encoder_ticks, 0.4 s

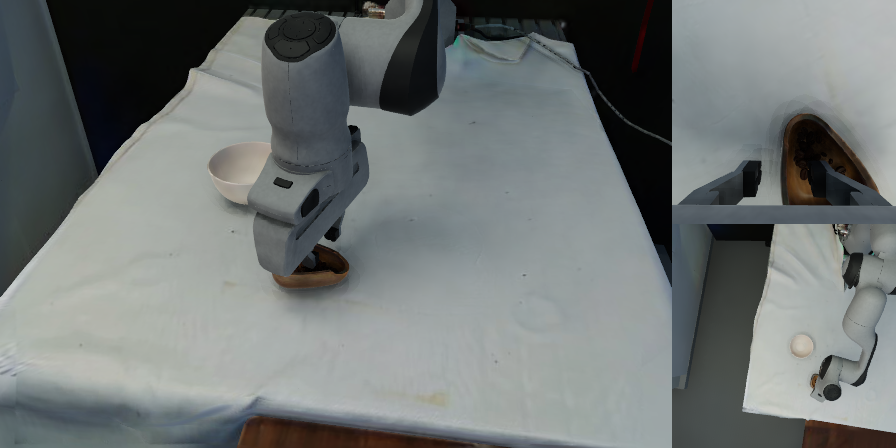R joints -7 60 0 -73 1 127 -31, 714 -90 31, -10 3 -100, 92 -37 -10, 39. Camera 1298 24 516, -78 -13 -61, -15 99 -1
1965,2730,2047,1221,2061,3493,1694,39

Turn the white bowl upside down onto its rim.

2040,2686,1955,1230,1948,3363,1748,38
